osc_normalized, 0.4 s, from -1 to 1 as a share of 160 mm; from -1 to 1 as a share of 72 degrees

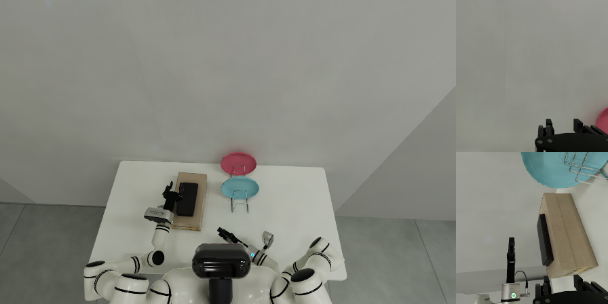R 278 -6 144, 60 79 -13, -8 -10 -99, 41. L 472 202 227, 98 -17 -5, -17 -99 0, 37. Camera -83 -3 1300, 57 -3 -82, -2 -100 2

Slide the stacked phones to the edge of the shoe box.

[-0.030, 0.281, -0.151, 0.061, -0.045, 0.060, -0.18, 0.151, -0.085, -0.065, 0.061, 0.336, 0.016, -0.08]
